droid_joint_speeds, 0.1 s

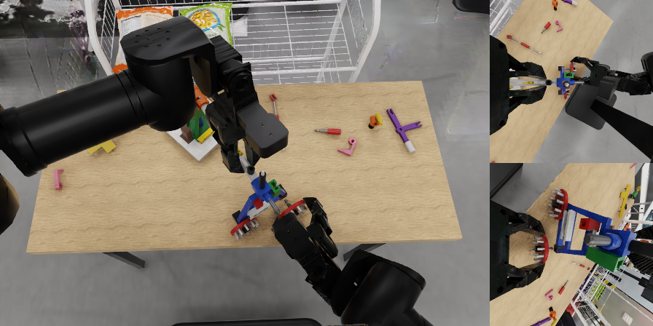R joints 11 -35 36 -136 -20 63 -29, 379 -106 33, 74 14 -66, 47 -80 36, 65. L joints -84 24 -94 -86 10 1 -83, 429 -2 180, -22 -13 -97, -52 86 1, 14. Camera 157 10 846, 38 -2 -92, -3 -100 0

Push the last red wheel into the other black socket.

[-0.06, 0.05, 0.03, 0.03, 0.00, 0.02, 0.00, 0.74, 0.00, 0.00, 0.00, 0.00, 0.00, 0.00, 0.00, 1.00]
